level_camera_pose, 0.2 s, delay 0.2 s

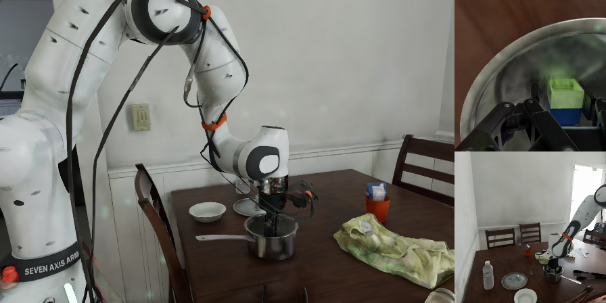R 111 459 785, -1 100 1, -27 0 -96, 43. Camera 476, -1 22 98, 100 4 0
R528615446499600501473500404043

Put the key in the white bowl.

R527614446499600500473500404042
